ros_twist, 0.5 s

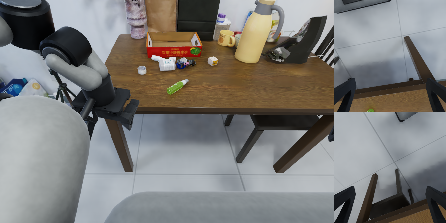R 251 -341 185, 0 0 -100, 50 87 0, 89. L 327 192 163, 7 1 -100, 20 98 2, 89. Base. Camera 62 58 474, 70 0 -71, 0 -100 1

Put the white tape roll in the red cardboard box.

right_twist: {linear: {x: -0.002, y: 0.000, z: 0.069}, angular: {x: 0.00, y: 0.00, z: 0.00}}
right_gripper: {position: 0.089}
left_twist: {linear: {x: 0.003, y: 0.001, z: 0.073}, angular: {x: 0.01, y: -0.01, z: 0.00}}
left_gripper: {position: 0.089}
cmd_vel: {linear: {x: 0.000, y: 0.000}, angular: {z: 0.000}}
